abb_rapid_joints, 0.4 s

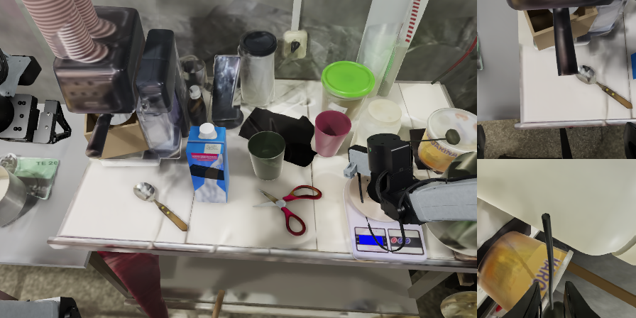R joints 26 103 44 30 51 -90, 429 -297 113, 83 -46 -31, 45 22 87, 18. L joints 12 76 98 -83 6 12, 274 401 317, 49 -1 -87, -3 -100 0, 98. Camera -86 16 721, 61 7 -79, 7 -100 -4
T_ROB_R: MoveAbsJ [25.6,103.2,43.9,29.7,50.7,-90.3], vmax, fine, tool0;
T_ROB_R: g_MoveTo 18.3;
T_ROB_L: MoveAbsJ [11.7,76.2,98.1,-83.3,6.2,12.0], vmax, fine, tool0;
T_ROB_L: g_MoveTo 98.1;

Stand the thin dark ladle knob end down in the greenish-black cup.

T_ROB_R: MoveAbsJ [23.6,105.9,45.6,31.8,48.8,-91.3], vmax, fine, tool0;
T_ROB_R: g_MoveTo 19.0;
T_ROB_L: g_MoveTo 98.2;
